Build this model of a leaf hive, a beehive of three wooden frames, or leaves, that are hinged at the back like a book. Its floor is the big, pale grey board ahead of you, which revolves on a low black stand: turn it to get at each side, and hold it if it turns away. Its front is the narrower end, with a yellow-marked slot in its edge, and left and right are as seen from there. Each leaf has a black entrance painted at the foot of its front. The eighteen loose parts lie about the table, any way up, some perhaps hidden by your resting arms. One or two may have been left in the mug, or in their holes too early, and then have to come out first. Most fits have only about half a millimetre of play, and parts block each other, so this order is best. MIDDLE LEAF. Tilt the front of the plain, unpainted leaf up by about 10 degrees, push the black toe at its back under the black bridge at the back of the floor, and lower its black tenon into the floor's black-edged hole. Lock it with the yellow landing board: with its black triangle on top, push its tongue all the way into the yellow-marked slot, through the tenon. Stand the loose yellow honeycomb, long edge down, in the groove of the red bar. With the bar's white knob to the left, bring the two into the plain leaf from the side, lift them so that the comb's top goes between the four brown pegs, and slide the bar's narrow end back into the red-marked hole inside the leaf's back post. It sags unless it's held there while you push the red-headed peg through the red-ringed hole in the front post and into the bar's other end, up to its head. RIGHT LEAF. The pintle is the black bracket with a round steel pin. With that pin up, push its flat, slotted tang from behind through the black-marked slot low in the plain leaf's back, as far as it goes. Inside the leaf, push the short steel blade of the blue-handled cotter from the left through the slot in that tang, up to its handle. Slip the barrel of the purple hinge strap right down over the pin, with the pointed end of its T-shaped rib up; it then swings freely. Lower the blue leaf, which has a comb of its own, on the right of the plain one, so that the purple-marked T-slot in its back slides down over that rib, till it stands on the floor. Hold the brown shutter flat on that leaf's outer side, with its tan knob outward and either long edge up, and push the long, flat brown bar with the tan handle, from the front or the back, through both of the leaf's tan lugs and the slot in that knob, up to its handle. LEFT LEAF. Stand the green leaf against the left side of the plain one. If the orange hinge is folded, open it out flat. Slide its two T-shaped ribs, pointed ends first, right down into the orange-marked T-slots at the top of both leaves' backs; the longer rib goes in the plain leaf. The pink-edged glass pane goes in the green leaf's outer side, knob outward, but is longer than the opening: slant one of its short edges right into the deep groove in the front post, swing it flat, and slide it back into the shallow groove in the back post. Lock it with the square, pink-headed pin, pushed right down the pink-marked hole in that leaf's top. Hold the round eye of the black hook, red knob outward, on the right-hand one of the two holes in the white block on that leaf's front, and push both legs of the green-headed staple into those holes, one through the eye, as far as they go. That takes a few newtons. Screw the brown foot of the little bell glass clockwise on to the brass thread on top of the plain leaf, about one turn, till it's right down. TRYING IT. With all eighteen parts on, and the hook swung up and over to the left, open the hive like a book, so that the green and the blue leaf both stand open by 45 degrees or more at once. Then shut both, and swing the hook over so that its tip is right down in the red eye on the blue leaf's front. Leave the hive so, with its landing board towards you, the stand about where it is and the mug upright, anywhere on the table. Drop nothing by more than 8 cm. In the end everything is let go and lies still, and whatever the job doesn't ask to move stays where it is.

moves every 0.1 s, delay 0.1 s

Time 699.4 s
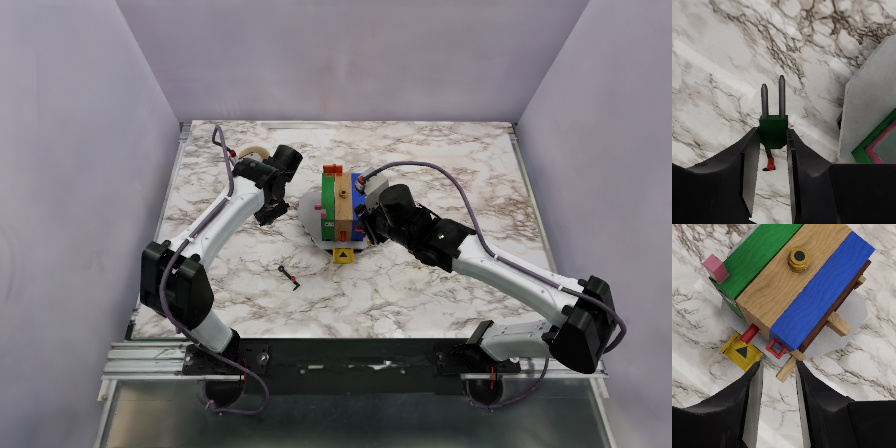C560 R516690362449554567575490566027 L457703370469587538580503560021

R460481489507500510500 L506494504503504499490
R466482491506500508500 L506494504503504499490
R467482491505501509500 L505495503502504499490
R467480490505501510500 L505495503502504499490
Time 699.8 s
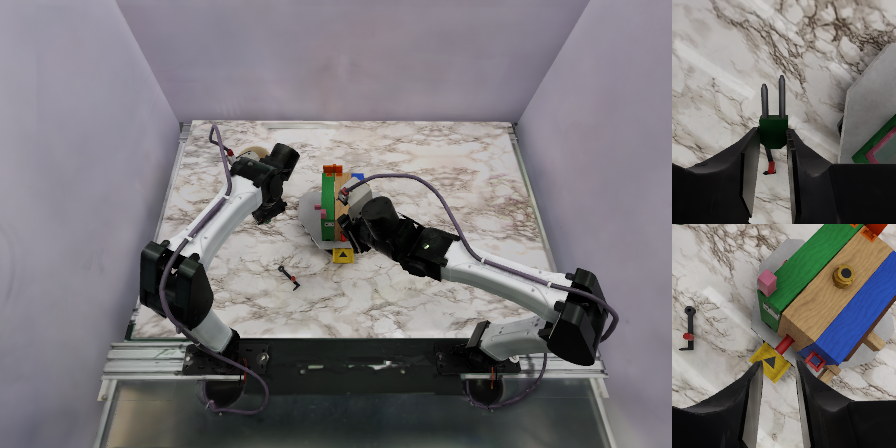C560 R506690356444551565572491569027 L457703370469587539580502559021

R467480488505501510500 L505495502502503499490
R465490488505501509500 L505495502502503499490
R467498492504502509500 L504495501
R468510495504502509500 L503496500
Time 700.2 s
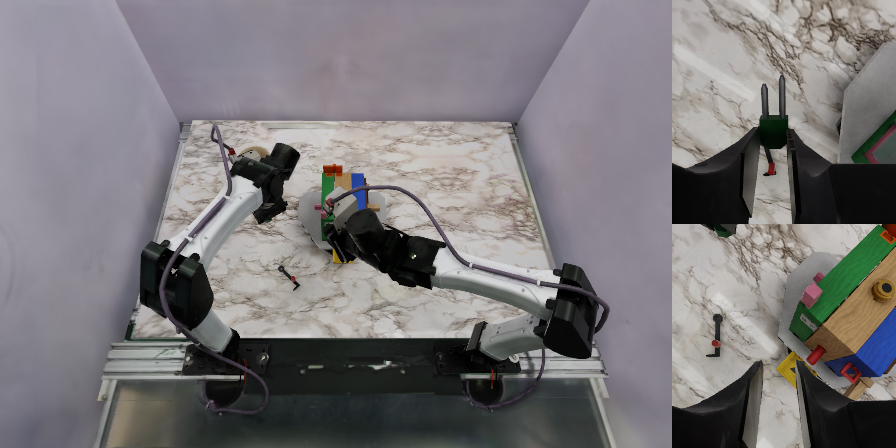C560 R496690350439547564569492572027 L458703371470586540582502557021

R470520496503502508500 L502496500
R473528496503502508500 L501496500
R481523498502503506500 L501497500
R483523495502502506500 L501498500
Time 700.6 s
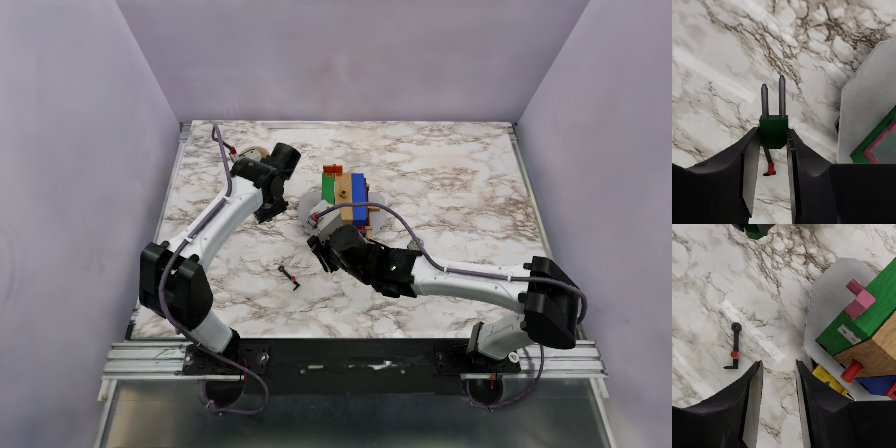C560 R488699348437545563568494573027 L458702371470586541582501557021

R483522494503502508500
R481528490503502508500
R485525492502502506500
R488525491502502506500
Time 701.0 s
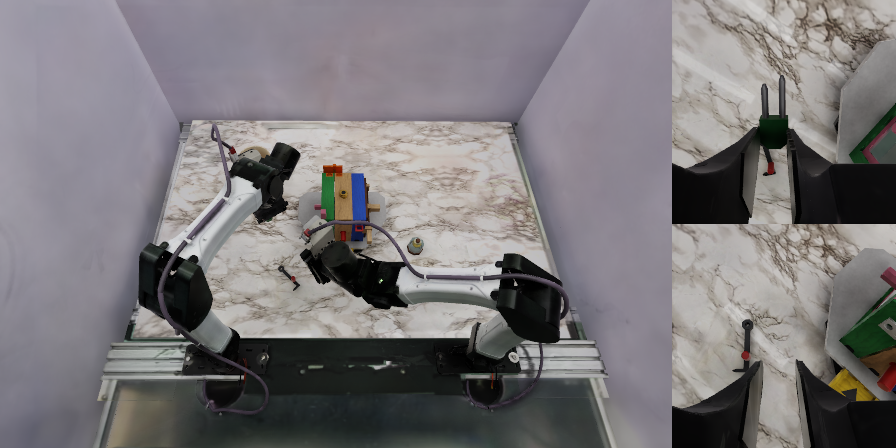C560 R484709344435544562567495574027 L458702371470586542582501557021

R490523490502502508500
R490527487503502509500
R492525488502502507500
R494520490502502507500
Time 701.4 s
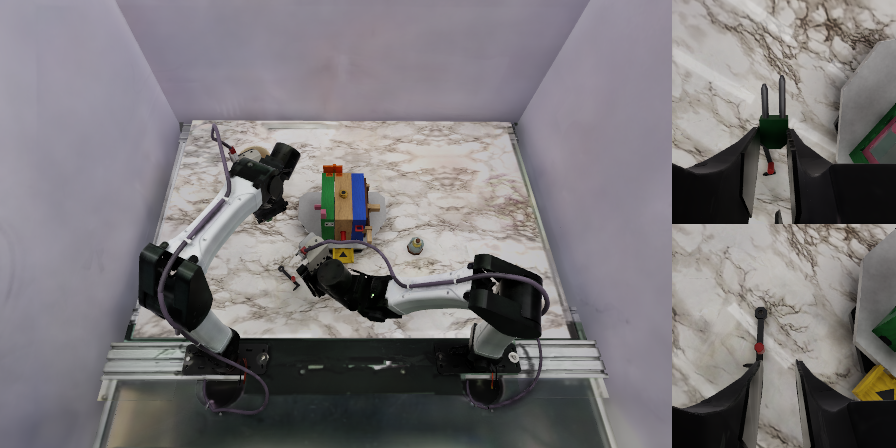C560 R481720339433542561565495576027 L458702371470586542582501557021

R496511493502503508500
R498508494502503508500
R499510493502502506500
R500510494501502505500
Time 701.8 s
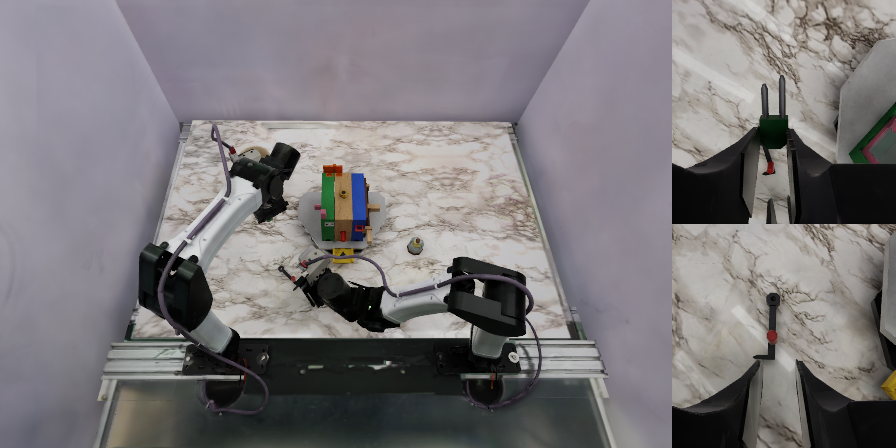C560 R480725337431539560565497576027 L458702371471586541583501556021

R501507496501503505500
R501506496501503505500
R502505496501503504500
R502507496501502503500
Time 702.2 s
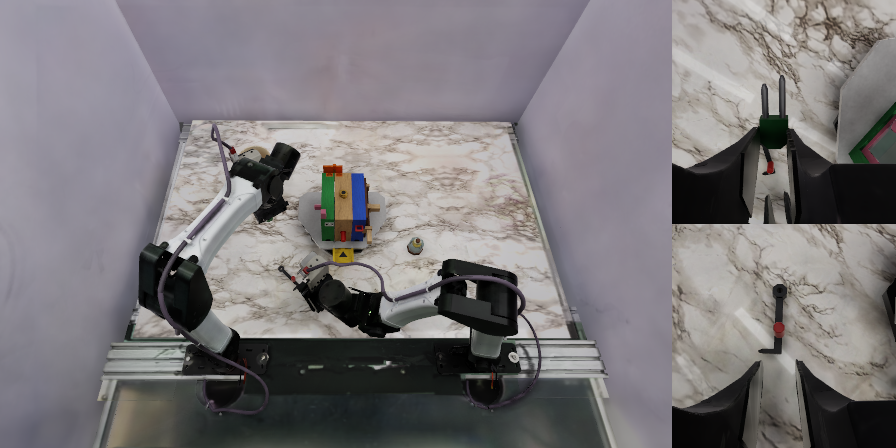C560 R480727335429537560564498576027 L458702371471586541583501556021

R502507496501503503500
R502505498501503503500
R503503499501503502500
R503501500500503502500
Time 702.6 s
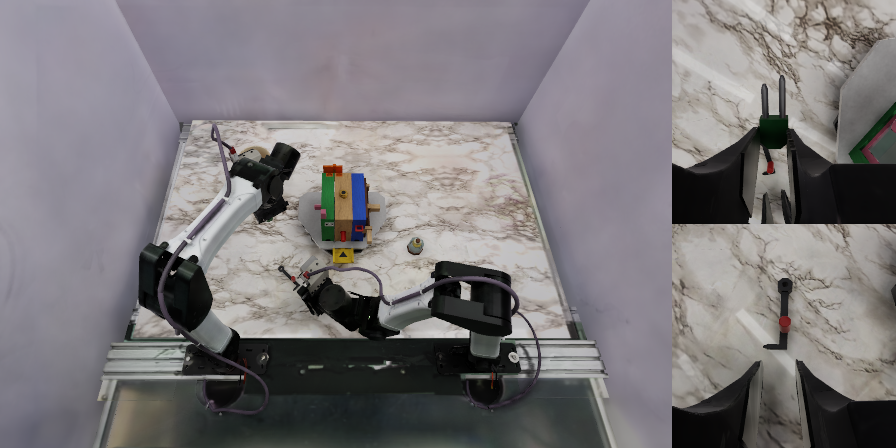C560 R480729334429537560564498577027 L458702371471586541583501556021

R504500501500503502500
R504500501500503502500
R504500501501503502500
R503500501
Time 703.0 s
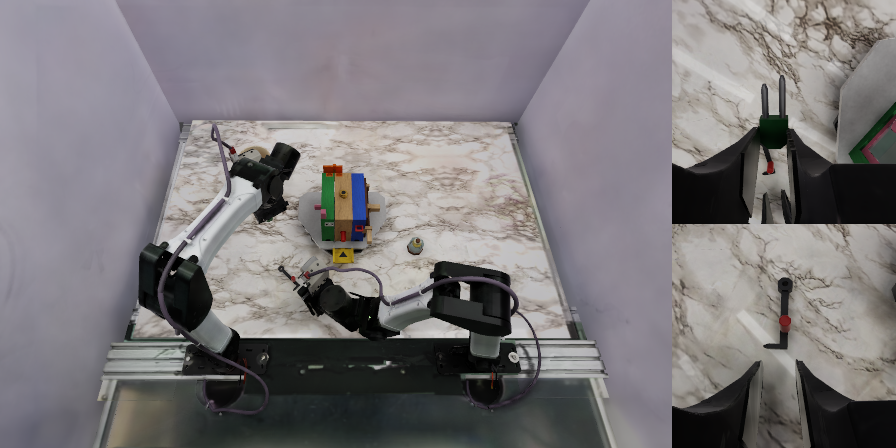C560 R480729334429536561565499576027 L458702371471586541583501556021

hold
hold
hold
R501502499
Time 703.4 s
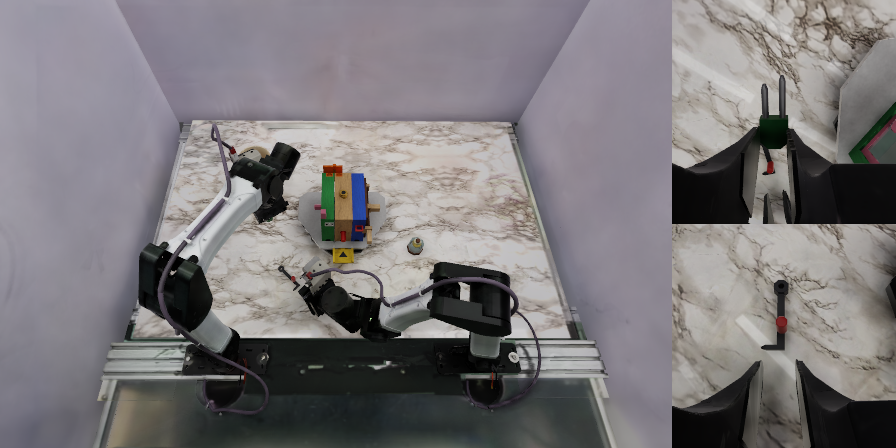C560 R480728334430534562566500575027 L458702371471586541583501556021

R501502499
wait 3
R498502502
R496503504
R494504506
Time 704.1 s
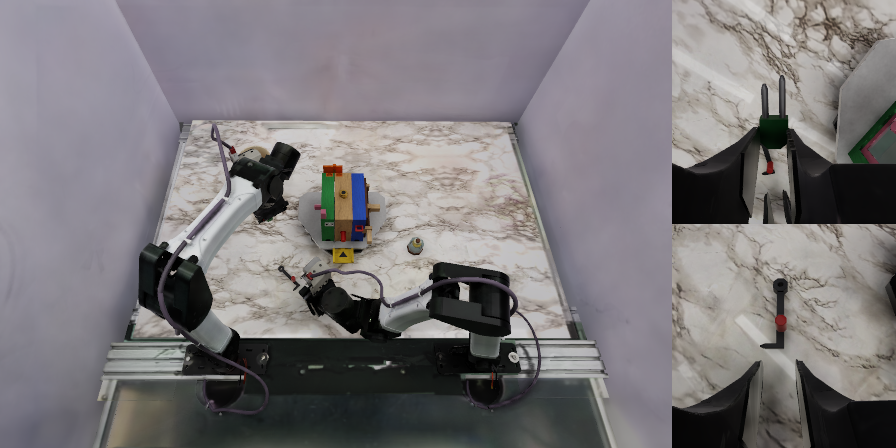C560 R481730334430535562566499575027 L458702371471586542583501556021

R492502507500501501500
R489497509
R485493510500501503500
R483489512501501505500
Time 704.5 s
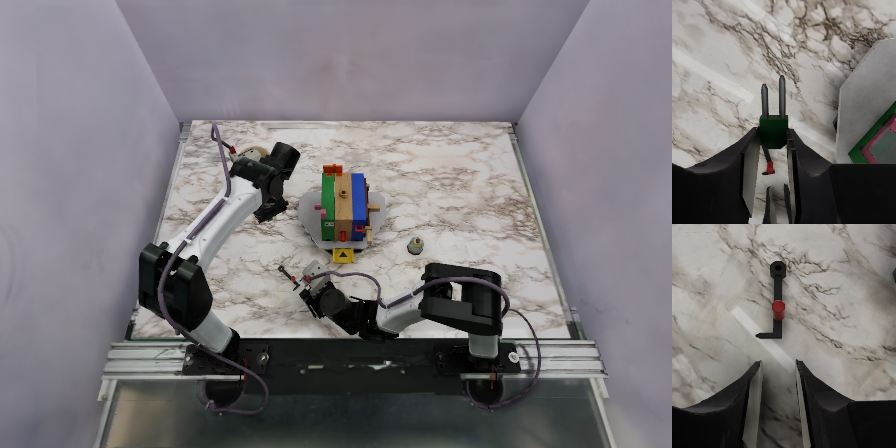C560 R481734334432538562566497575027 L458702371471586542583501556021

R484489512501501505500
R486492512501501504500
R486492512500500503500
R484490513501500504500
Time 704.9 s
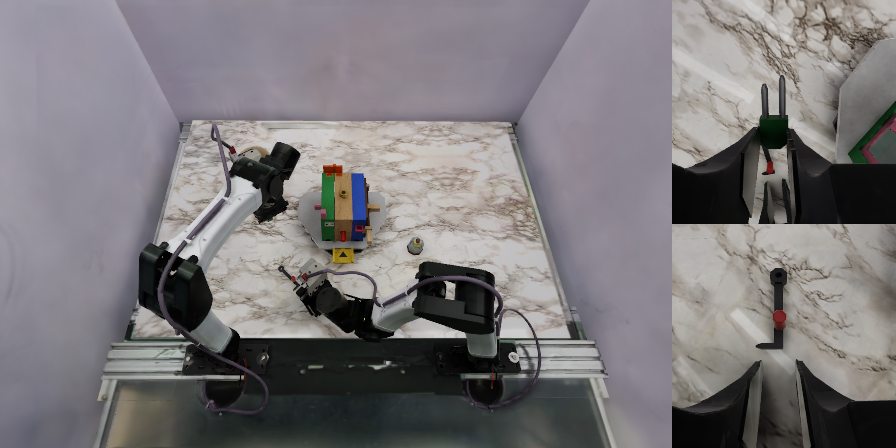C560 R479735336432538563567498574027 L458702371471586542583501556021

R485489512501500504500
R486492510501499503500
R485493510501499503500
R484492511501499503500
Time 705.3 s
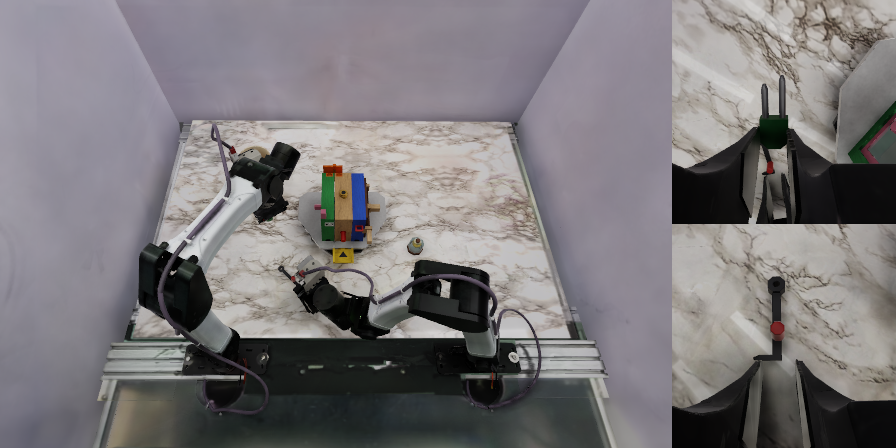C560 R477735338432537564568498573027 L458702371471586542583501556021

R484493511500499503500
R485494511
R486494510
R488494509
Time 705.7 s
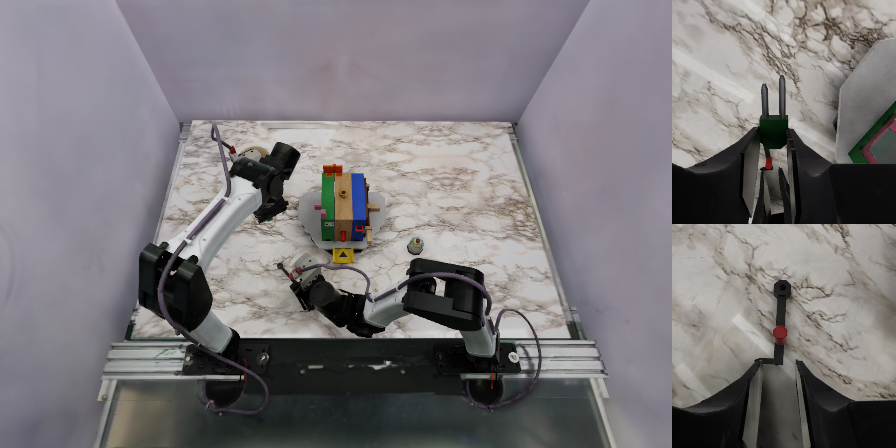C560 R474735340432536564568499573027 L458702371471586542583501556021

R491495507
R492495505
R493494505
R493495505
R493495505
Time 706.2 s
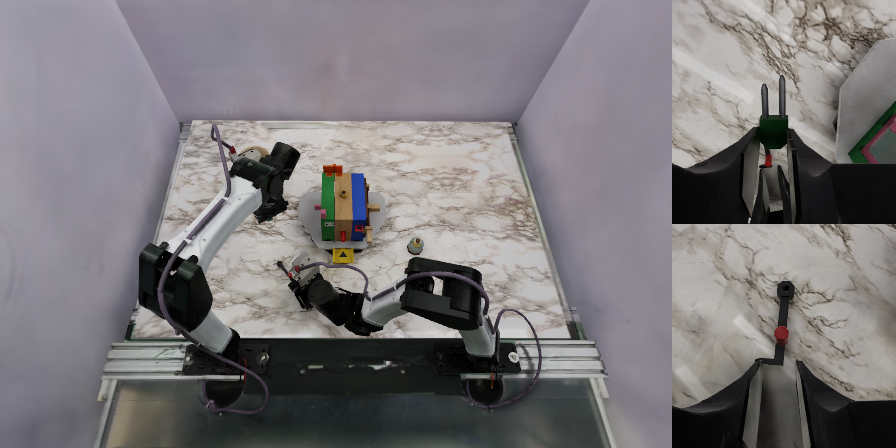C560 R474735340431535564568500573027 L458702371471586542583501556021

R494495505
R496496503
R499498501
R500500499
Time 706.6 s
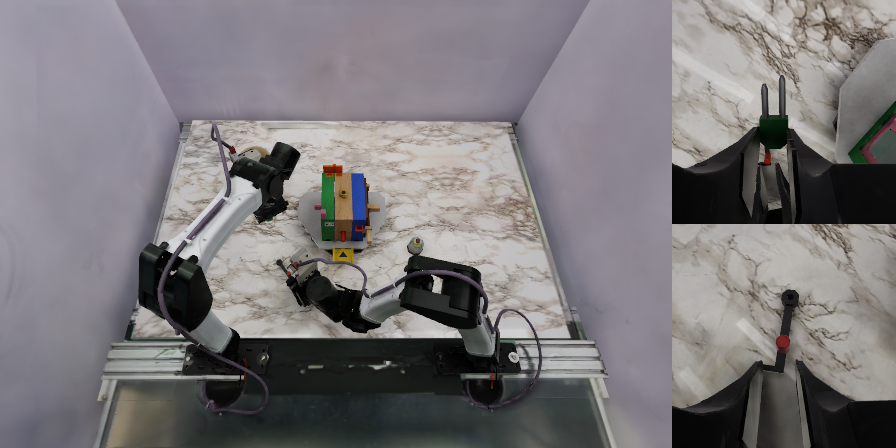C560 R472733341431534563568501574027 L458702371471586542583501556021

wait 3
R501497500
R501494500
R500493501501502500500
R499492503500504500500
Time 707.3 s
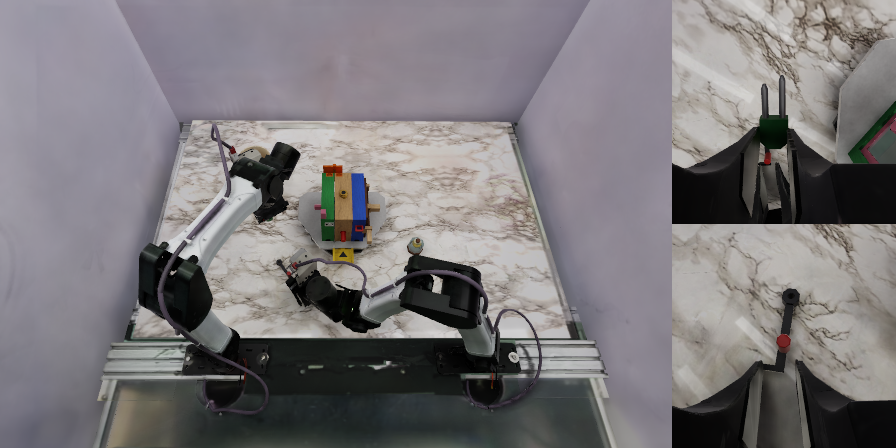C560 R472734341431535563567500574027 L458702371471586542583501556021

R498492505500507500500
R498492508500509500500
R498492508500511501500
R498495506500511501500
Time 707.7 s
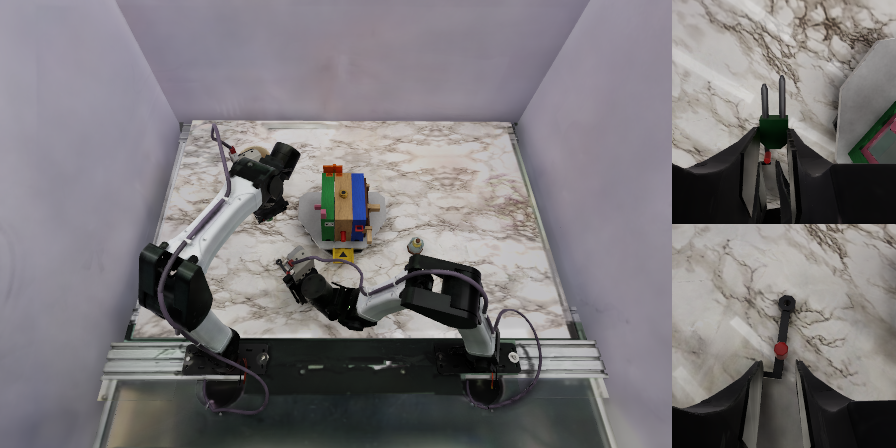C560 R471732344434535567571499571027 L458702371471586542583501556021

R499498505499512501500
R499502504499512500500
R501506504499510500500
R502509503499507500500
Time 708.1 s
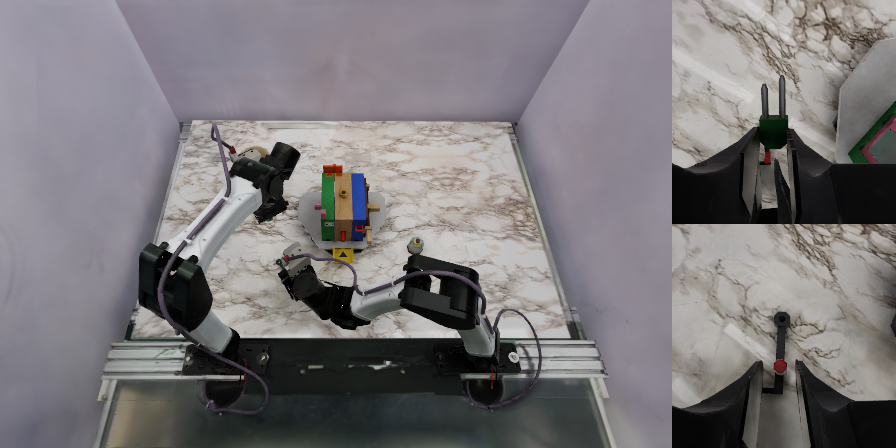C560 R469730346440535572576499565027 L458702371471586542583501556021

R503511501499505500500
R501511501499504501500
R500507501499503501500
R500503501500503502500
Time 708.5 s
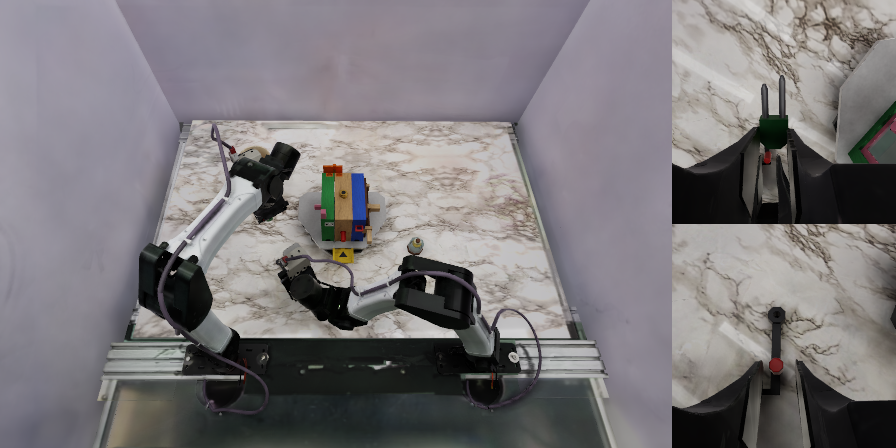C560 R470734346442537573577497563027 L458702371471586542583501556021

R499499501500503503500
R499498501500503503500
R499498501500503503500
R499498501500503503500
R499498500500502503500
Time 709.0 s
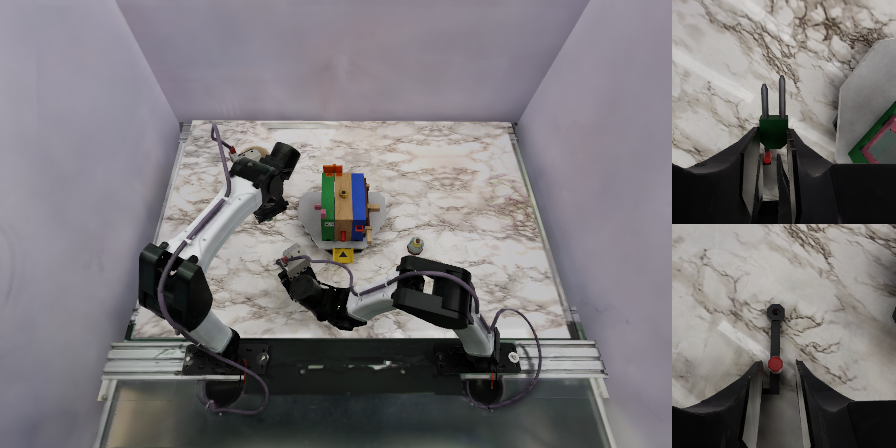C560 R470734346443537573578498562027 L458702371471586542583501556021

hold
R499498499
R499498499
hold
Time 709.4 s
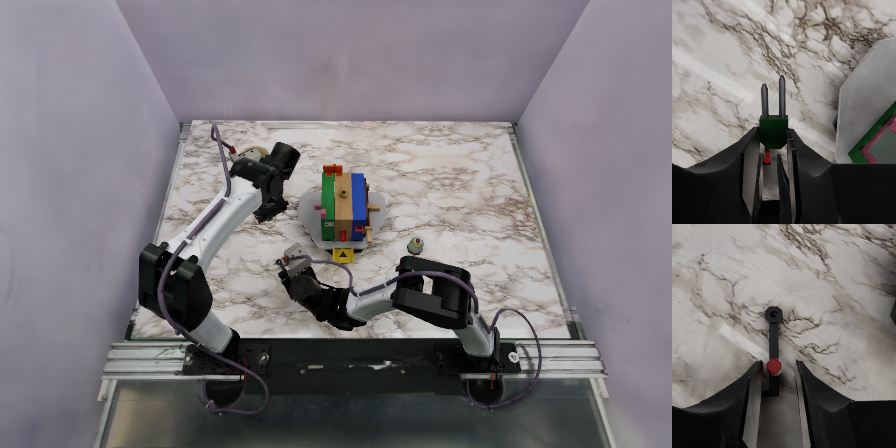C560 R470733346443535574579499561027 L458702371471586542583501556021

hold
R501501499
R501502499
R501502499
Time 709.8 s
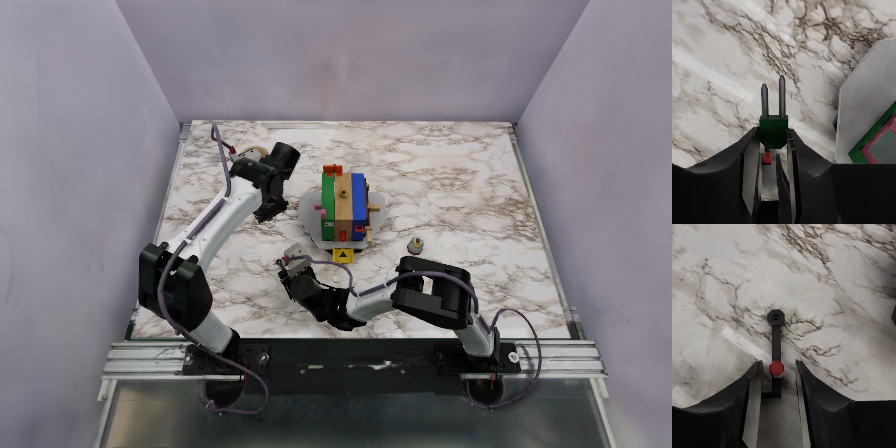C560 R469733346443535574579500561027 L458702371471586542583501556021

R501502499
R501502499
R502502499
R502502499
R502502500
R501502500
R501502500
R501502500
R501502500
R501502499
R501502500500500499473
R501502500500500499473
R501502500500500499484
R501502500500500499491
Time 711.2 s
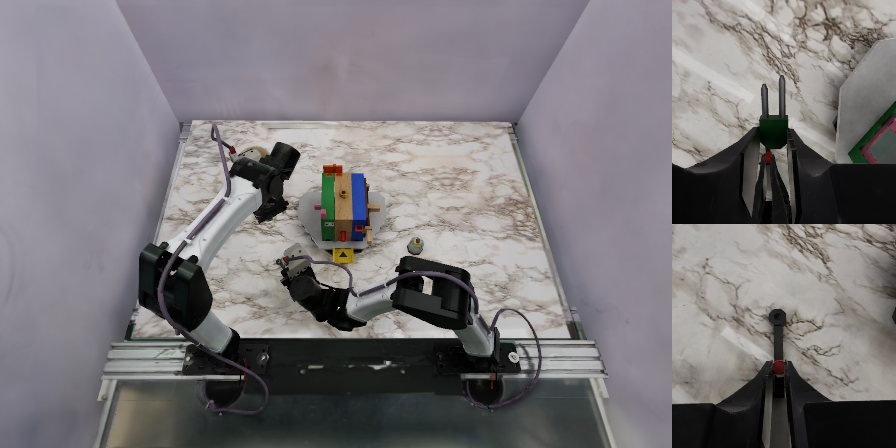C560 R469733346443535574579500561010 L458702371471586542583501556021

R501502499500500499491
R501502499500500499491
R501502500
R501502500
R501502500
R501502499
hold
hold
R501502500
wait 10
R501495500
R501489500
R501478500
R502466500
R504457501501498498491
R504448502503496498491
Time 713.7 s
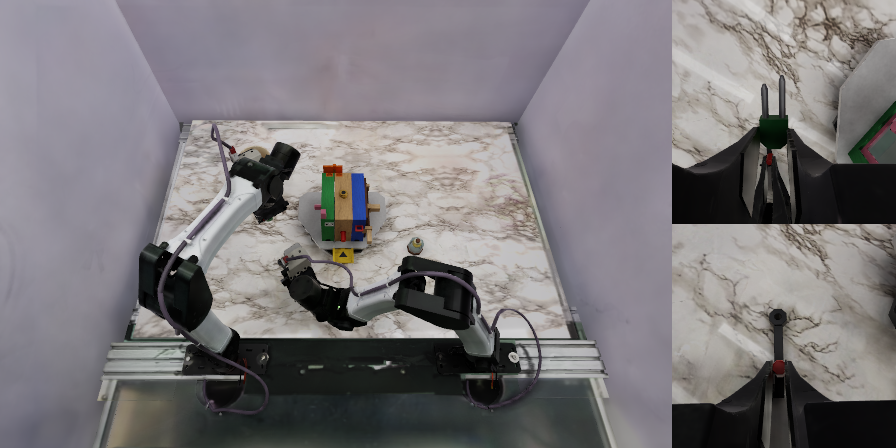C560 R471732346444538574579496561010 L458702371471586542583501556021

R504445505508492497491
R506445508511487495491
R510450510514484492491
R514456511516483490491
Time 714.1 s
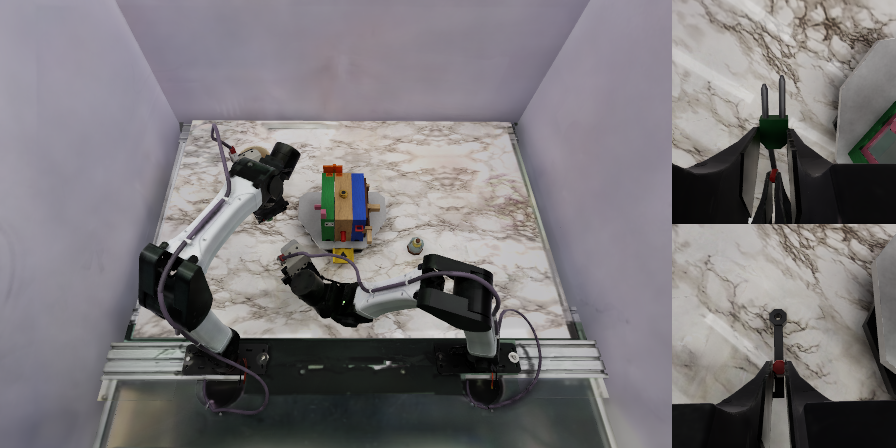C560 R474723346441539571572484568010 L458702371471586542583501556021

R515458510517482490491
R513457508518481490491
R511455507519481491491
R510453507519481493491
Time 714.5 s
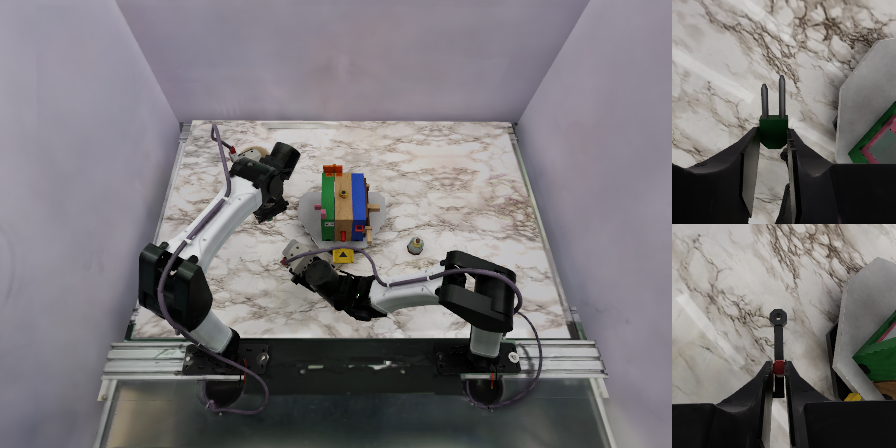C560 R480719348437540566555464575010 L458702371471586542583501556021

R511454506520481493491
R511455506520480493491
R511456505521481494491
R511457505522481494491
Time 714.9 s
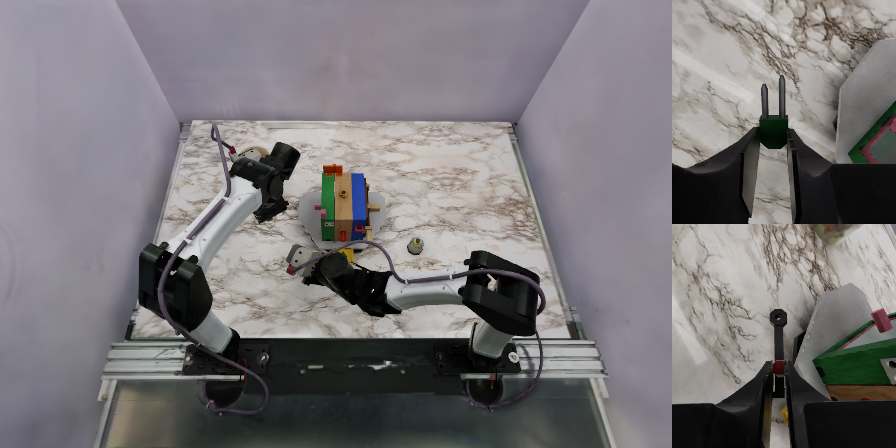C560 R486713350431539561537446575010 L458702371471586542583501556021

R511458503522481494491
R510458503523481495491
R509457503524481496491
R510458502524481496491
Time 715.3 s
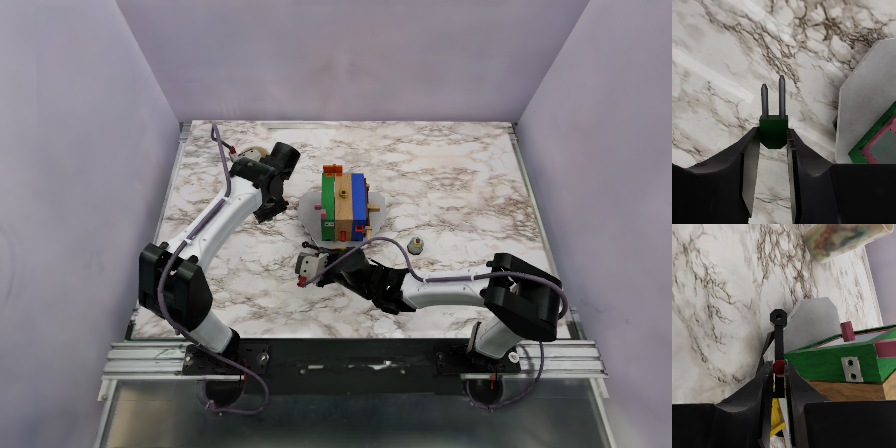C560 R491709350426538556516429569010 L458702371471586542583501556021

R509458500525482497491
R508457499525482498491
R508458499525482498491
R509459499526482498491
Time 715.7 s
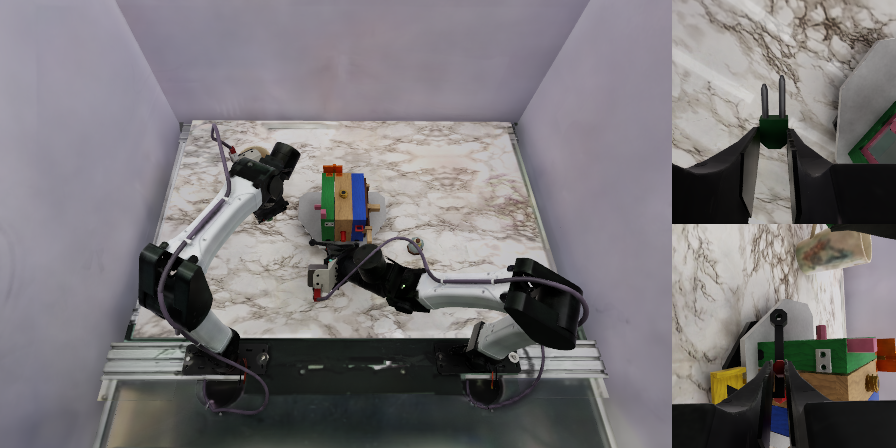C560 R496706350422536550497417555010 L458702371471586542583501556021

R509461500526483498491
R510464498527483498491
R509466499527483498491
R510468499527483498491
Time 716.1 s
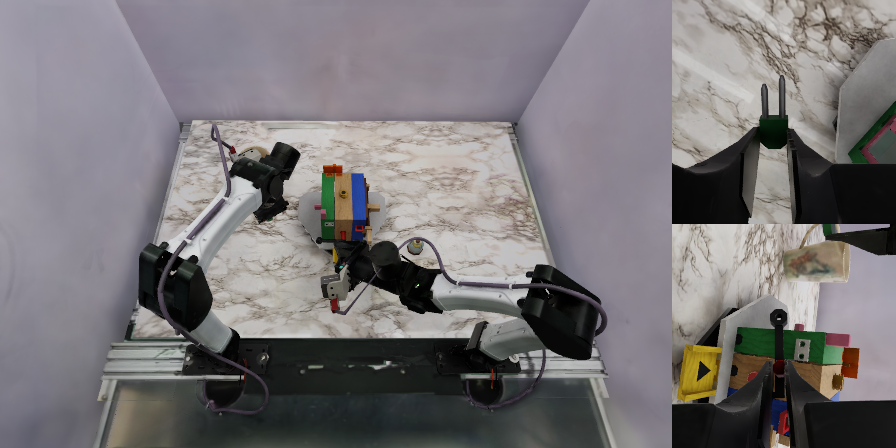C560 R501704350419536546481409536010 L458702371471586542583501556021

R511472502528484497491
R512475503528485497491
R506475502522488500491
R504476503519489501491
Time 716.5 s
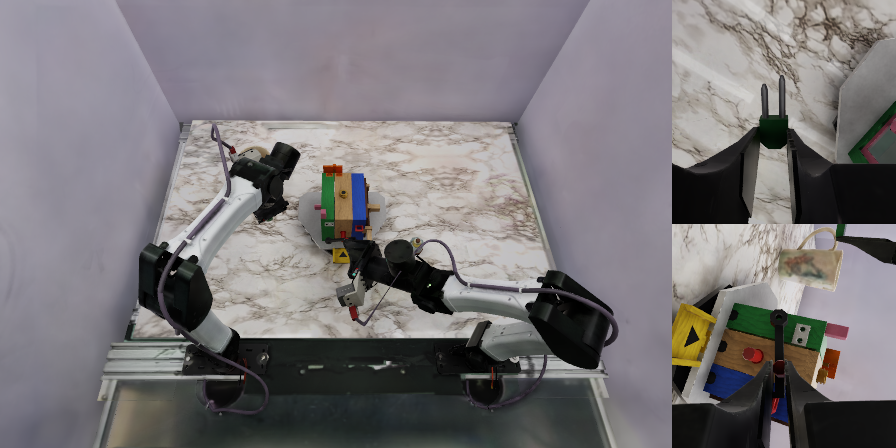C560 R507706352418537543466407516010 L458702371471586542583501556021

R502474503517490503491
R502474503514492505491
R500475505511494506491
R496472506509495508491
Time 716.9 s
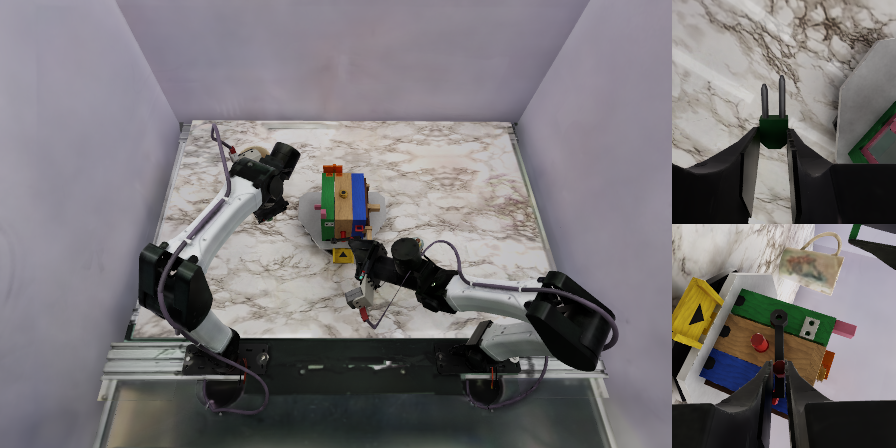C560 R509708353417538541460408506010 L458702371471586542583501556021

R496472508507496509491
R496475509506496509491
R496478510505496508491
R495479510505496508491
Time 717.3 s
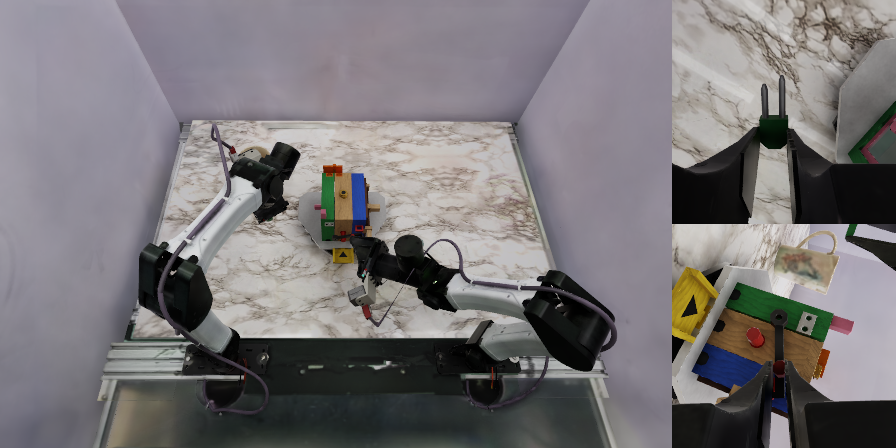C560 R510707355417537541461408504010 L458702371471586542583501556021

R494477507505497508491
R493474505505497509491
R493472503505497509491
R493472503505497509491
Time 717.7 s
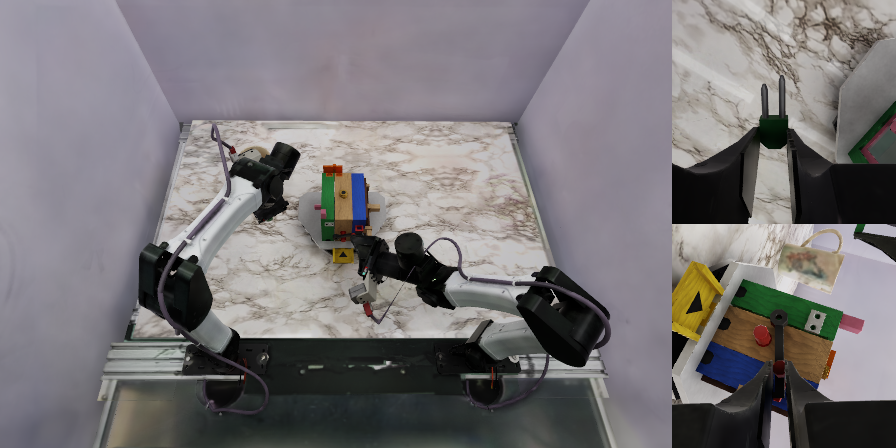C560 R510709356416537541461408504010 L458702371471586542583501556021

R493473503505497509491
R494473503505497508491
R494475503504498508491
R495480503503499506491
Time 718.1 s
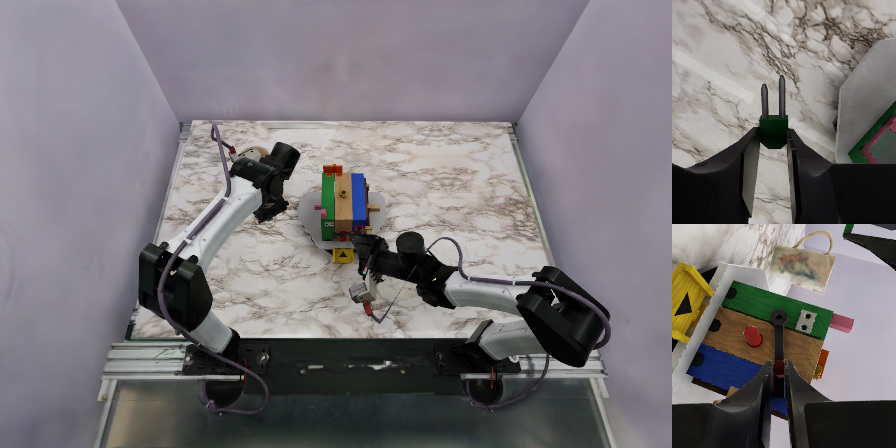C560 R510706356415534540464407502010 L458702371471586542583501556021

R496482502503499505491
R497486502502500503491
R499490501
R500496501
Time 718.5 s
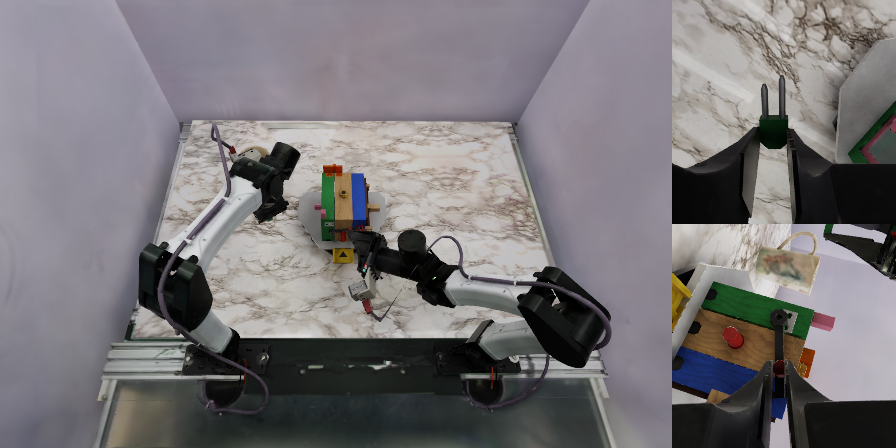C560 R508702357413529540468405498010 L458702371471586542583501556021

hold
R501505500
R501505500
R501505500
R501505500
R502505501
R502505501
